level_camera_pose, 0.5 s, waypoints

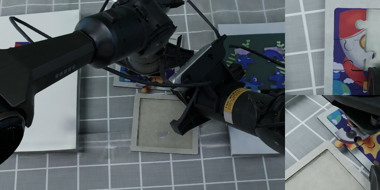R 49 695 343, -55 64 54, 71 1 71, 0. L -2 690 386, 1 96 27, 100 1 -7, 7. Camera 711, -1 90 43, 100 2 0
R512674336445564554571501571000 L499672346501596527600501493007

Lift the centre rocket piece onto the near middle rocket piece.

L500668347506595530599498486035
